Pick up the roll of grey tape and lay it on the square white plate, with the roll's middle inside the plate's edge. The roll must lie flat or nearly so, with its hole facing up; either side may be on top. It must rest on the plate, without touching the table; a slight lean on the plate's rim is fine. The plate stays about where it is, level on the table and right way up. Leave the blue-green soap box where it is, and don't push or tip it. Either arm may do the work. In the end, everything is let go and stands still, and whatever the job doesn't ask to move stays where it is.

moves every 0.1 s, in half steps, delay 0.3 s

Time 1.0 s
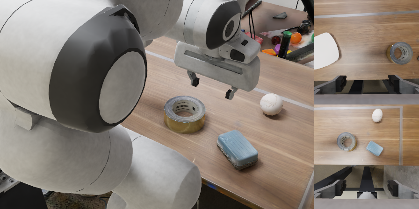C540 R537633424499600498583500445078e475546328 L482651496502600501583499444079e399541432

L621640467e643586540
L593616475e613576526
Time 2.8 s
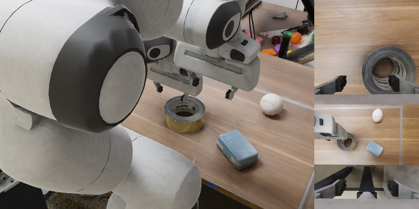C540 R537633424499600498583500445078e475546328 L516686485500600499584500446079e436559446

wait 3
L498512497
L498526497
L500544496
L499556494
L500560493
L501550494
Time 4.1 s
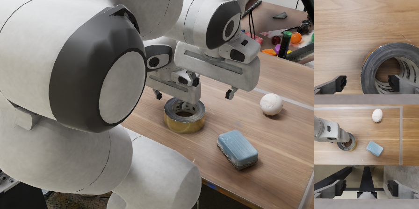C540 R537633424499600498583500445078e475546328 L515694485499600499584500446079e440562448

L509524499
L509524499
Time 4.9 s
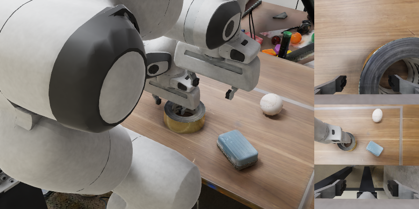C540 R537633424499600498583500445078e475546328 L515699485499600499584500446079e442565449

L505506497
L503502498502500499460
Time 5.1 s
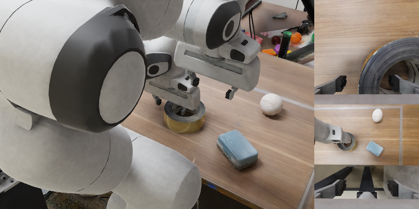C540 R537633424499600498583500445078e475546328 L515699485499600499584500446079e443566449

L502500499502500499460
L500498500500500500460
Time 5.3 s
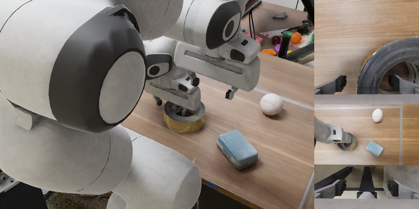C540 R537633424499600498583500445078e475546328 L515700485500600499584500446079e443566449

L497498499501500502460
L497498499501500502473
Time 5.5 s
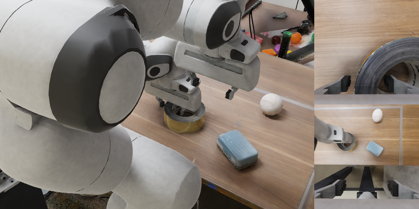C540 R537633424499600498583500445078e475546328 L516700484500600500584500446051e443567449

L497498499501500502473
L497498499501500502473
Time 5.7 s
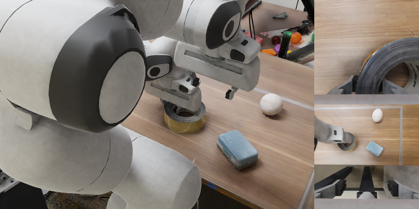C540 R537633424499600498583500445078e475546328 L516700484500600500584500446029e443567449

hold
hold
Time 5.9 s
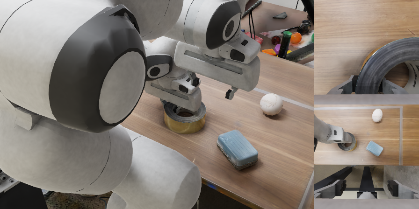C540 R537633424499600498583500445078e475546328 L516700484500600500584500446029e443567449

hold
hold
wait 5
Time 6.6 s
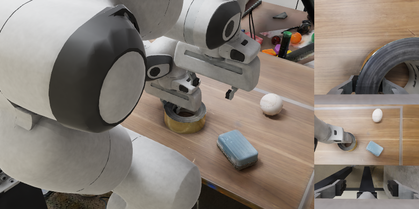C540 R537633424499600498583500445078e475546328 L516700484500600500584500446029e443567449

hold
hold
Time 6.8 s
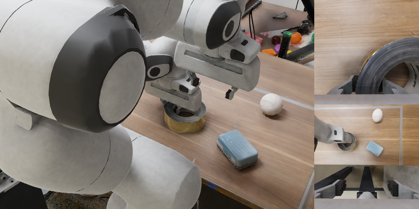C540 R537633424499600498583500445078e475546328 L516700484500600500584500446029e443567449

hold
hold
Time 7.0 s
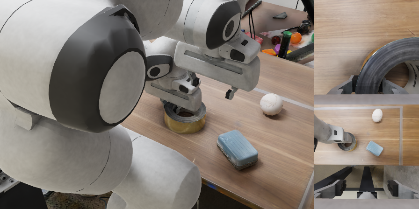C540 R537633424499600498583500445078e475546328 L516700484500600500584500446029e443567449

L497486502
L497474502
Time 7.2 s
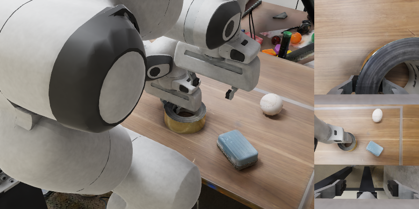C540 R537633424499600498583500445078e475546328 L516700484500600500584500446029e443567449

L490446506
L485418514
L479404520
L474398523
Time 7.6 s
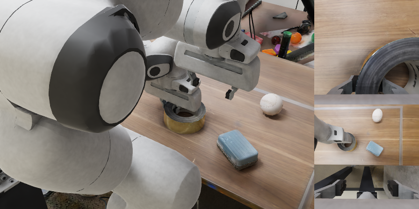C540 R537633424499600498583500445078e475546328 L515700484498600500584501446029e443566449

L477422517500500493490
L483446511499502494490
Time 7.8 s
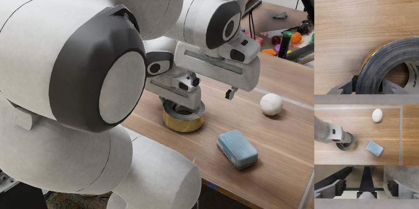C540 R537633424499600498583500445078e475546328 L515697485497600500584502446029e441564448

L487470506499504494490
L493482504500504496490
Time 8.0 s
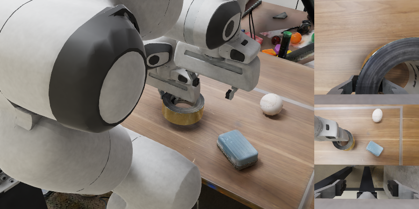C540 R537633424499600498583500445078e475546328 L514690487497600500585503447029e438561447

L496484505499504494490
L499482506499504494490
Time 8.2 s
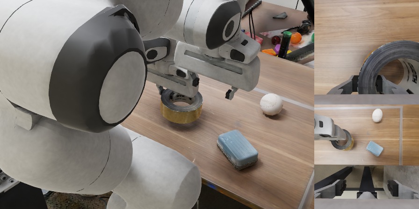C540 R537633424499600498583500445078e475546328 L512687487497600500585502447029e436559446

L501482506499502494490
L502484503
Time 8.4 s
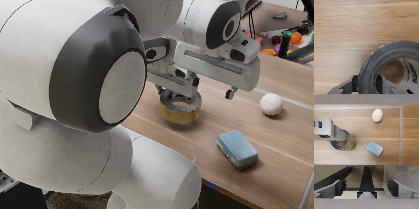C540 R537633424499600498583500445078e475546328 L512687487497600500585503447029e436559446

L502490499
L502498496
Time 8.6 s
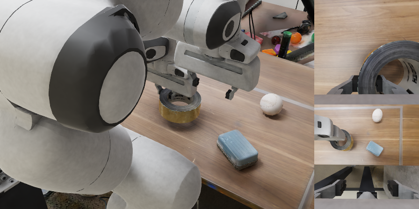C540 R537633424499600498583500445078e475546328 L511687487497600500584502446029e435558446

L503504493
L504506495
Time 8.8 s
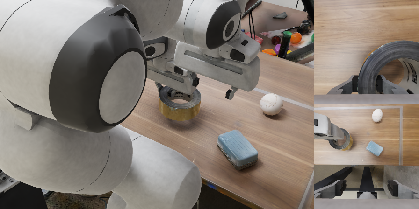C540 R537633424499600498583500445078e475546328 L511685488498600500584502446029e434558446

L503506498
L503504501
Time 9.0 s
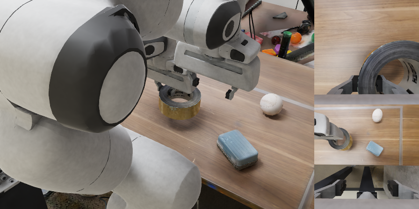C540 R537633424499600498583500445078e475546328 L511685488499600500584501446029e434557446

L502504503
L502504503
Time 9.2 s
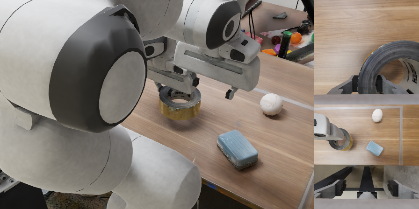C540 R537633424499600498583500445078e475546328 L511685487500600500584500446029e434557446

L502504503
L502504503
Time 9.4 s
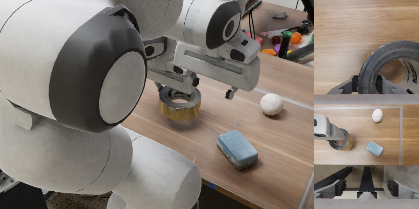C540 R537633424499600498583500445078e475546328 L511685487500600500584500446029e434557446

L502504503
L497504514e503504505
L479504546e496504517
L451506592e488504533
L415508643e478504551
L375510684e464506567
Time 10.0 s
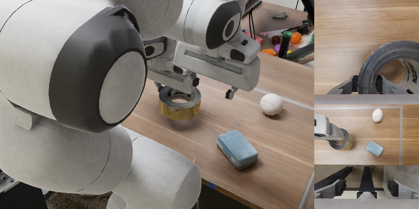C540 R537633424499600498583500445078e475546328 L511685488500600499584500446029e433557447

L337510710e452506577
L302512715e440506582
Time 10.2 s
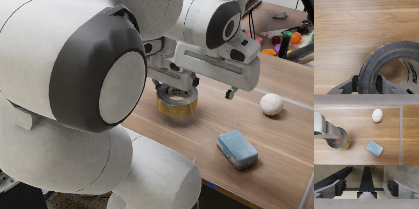C540 R537633424499600498583500445078e475546328 L508685494500600499584500446029e432557449

L354510648e457506555
L339510636e451506554
